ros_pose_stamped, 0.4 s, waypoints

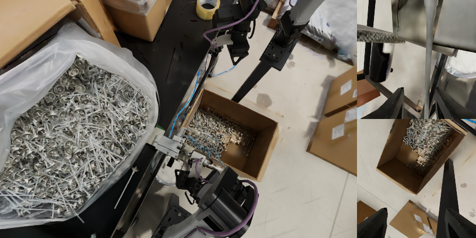R 136 -259 54, -19 20 -96, 59 -76 -28, 56. L 72 246 -114, 64 -12 -76, -75 -31 -58, 30. Camera 88 232 783, 13 -20 -97, -84 -54 0
right_pose: {position: {x: 0.1360, y: -0.2589, z: 0.0539}, orientation: {x: -0.936, y: -0.322, z: 0.059, w: 0.128}}
right_gripper: {position: 0.0559}
left_pose: {position: {x: 0.0716, y: 0.2463, z: -0.1144}, orientation: {x: -0.748, y: 0.567, z: -0.308, w: 0.154}}
left_gripper: {position: 0.0295}

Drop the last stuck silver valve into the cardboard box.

right_gripper: {position: 0.0557}
left_pose: {position: {x: 0.0719, y: 0.2373, z: -0.1163}, orientation: {x: -0.750, y: 0.564, z: -0.317, w: 0.141}}
left_gripper: {position: 0.0283}
